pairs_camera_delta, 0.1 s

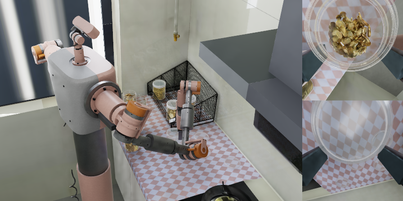R 152 169 1862, 1 83 56, 0 -56 83, 76. L -130 182 1965, 20 88 44, -56 47 -68, 77. Camera 1354, 0 -83 -56

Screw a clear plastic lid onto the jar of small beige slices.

R: position x=+0 y=+0 z=+0 rotation rx=+0.0 ry=+0.0 rz=-0.1 grip=-6 | L: position x=+2 y=-4 z=-3 rotation rx=+0.0 ry=-0.1 rz=+0.0 grip=-7
